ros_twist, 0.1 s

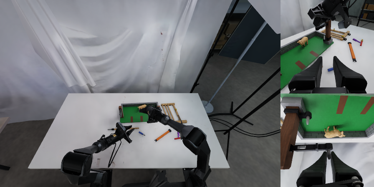R 444 -20 170, 70 13 -71, -12 99 6, 8. L 281 109 161, 59 -73 -33, -78 -63 0, 23. Camera -99 50 967, 66 -1 -75, -2 -100 -1

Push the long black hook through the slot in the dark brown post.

right_twist: {linear: {x: 0.001, y: -0.028, z: 0.002}, angular: {x: -0.02, y: 0.01, z: 0.02}}
right_gripper: {position: 0.000}
left_twist: {linear: {x: 0.000, y: 0.000, z: 0.000}, angular: {x: 0.00, y: 0.00, z: 0.00}}
left_gripper: {position: 0.022}
